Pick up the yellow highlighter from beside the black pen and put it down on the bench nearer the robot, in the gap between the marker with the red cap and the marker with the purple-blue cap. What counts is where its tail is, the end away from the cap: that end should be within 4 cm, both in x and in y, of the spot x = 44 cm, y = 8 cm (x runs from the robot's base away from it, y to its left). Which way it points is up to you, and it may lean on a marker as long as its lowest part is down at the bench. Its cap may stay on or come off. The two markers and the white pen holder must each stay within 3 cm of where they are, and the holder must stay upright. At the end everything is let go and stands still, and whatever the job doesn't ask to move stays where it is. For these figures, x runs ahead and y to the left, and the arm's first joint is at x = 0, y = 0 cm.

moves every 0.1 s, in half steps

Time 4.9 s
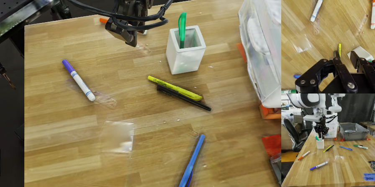C563 R499595328500600502544498590030e417462380

R544564497494486499500
R538556495496488499500
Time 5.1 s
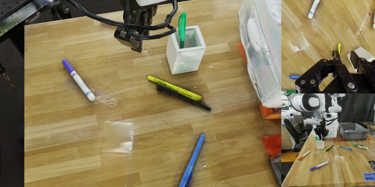C563 R501601329500600502542499591030e420464379

R532546492496490499500
R528538491496492499500
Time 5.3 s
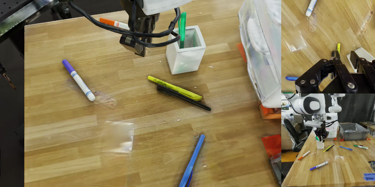C563 R503604329500600501541499591030e423466377

R524530491496494499500
R522524492498494500500
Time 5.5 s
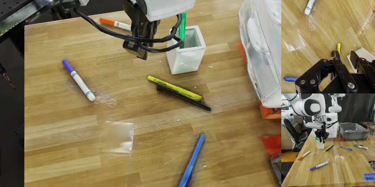C563 R503607329500600501540499592030e425467376

R522520492
R520518492
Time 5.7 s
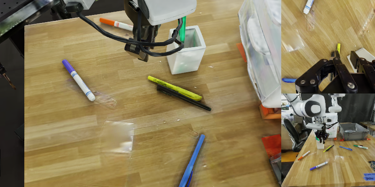C563 R504608329499600502540499592030e426468376

R520516492496494499500
R520518494496494499500
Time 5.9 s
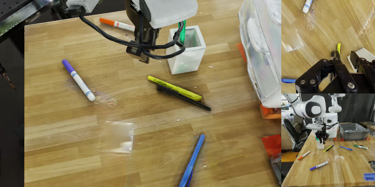C563 R504610329499600502540499592030e427469375

R518512493496494499500
R516508493
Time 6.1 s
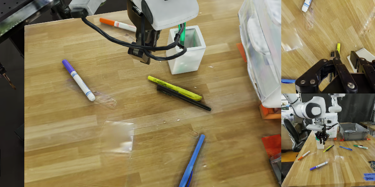C563 R505611329499600501539499592030e427470375

R514502493
R512500492
